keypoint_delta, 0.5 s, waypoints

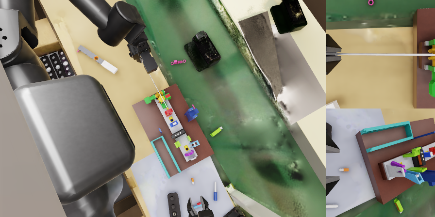R 131 823 -226, -8 81 58, 99 0 14, 37. L -98 830 379, -1 100 1, -89 -1 -46, 7. Camera 973, 0 98 18, 100 0 0

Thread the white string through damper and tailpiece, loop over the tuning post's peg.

R500500500504500500495500499 L505500487507499504495499497
